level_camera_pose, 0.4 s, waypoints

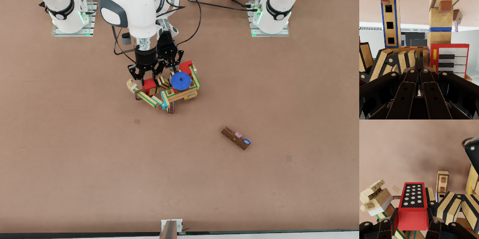R -110 850 446, -2 96 -29, 92 13 36, 45. L -4 902 516, 33 21 -92, 94 0 34, 1. Camera 1050, 1 95 32, 100 -2 0
R472713362498596471592513536045 L499726379533521408594500534001

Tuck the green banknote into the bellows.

R474713362498596471593513536004 L499727379536521409593498536000
